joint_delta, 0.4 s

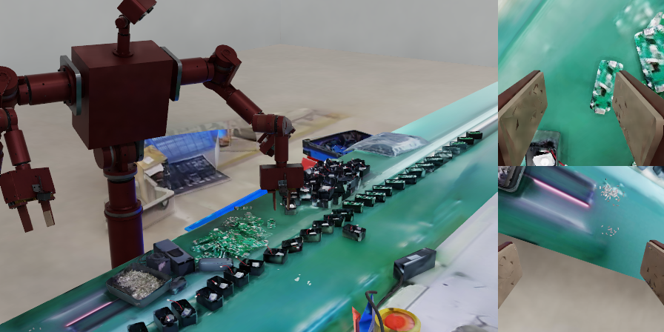R joints 152 -59 -87 -115 41 130 -23, 488 -413 227, 46 3 -89, 57 -78 27, 74. L joints 24 65 -38 -94 -51 105 -21, 498 367 84, 4 -1 -100, -49 -87 -1, 38. Base. Head 44 51. Camera 1853 -702 854, -77 53 -34, 57 82 0

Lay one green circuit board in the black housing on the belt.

L511504516493504495517501 B500500500 E500500
